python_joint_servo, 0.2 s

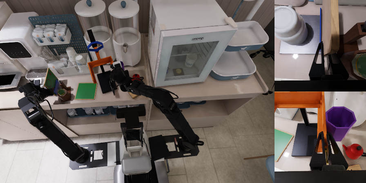R joints 52 129 -113 11 -33 15, 423 66 210, 89 26 -38, 28 -96 0, 6. L joints 36 115 -65 -7 -28 22, 421 541 81, 78 2 -62, 3 -100 0, 6. Camera -162 -17 917, 51 -4 -86, -10 -100 -2
right.servo_j([0.915, 2.253, -1.979, 0.186, -0.582, 0.256])
right.gripper.move(0.006)
left.servo_j([0.634, 2.015, -1.136, -0.124, -0.480, 0.384])
left.gripper.move(0.006)

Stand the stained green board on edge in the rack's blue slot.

right.gripper.move(0.000)
left.servo_j([0.632, 2.018, -1.137, -0.115, -0.470, 0.379])
left.gripper.move(0.000)
